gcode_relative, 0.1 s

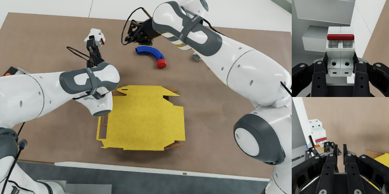R 623 105 218, 5 75 -66, -13 -65 -75, 13. L 623 259 193, 96 26 -3, 1 -12 -99, 39. Camera 8 1 965, 43 2 -90, 7 -100 2

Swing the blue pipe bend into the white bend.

T1 G91 G1 X2.9 Y-7.0 Z-2.1 A-0.8 B0.3 C-0.5 S54.7
T2 G91 G1 X-0.7 Y4.1 Z0.1 A-1.1 B0.1 C0.6 S0.0
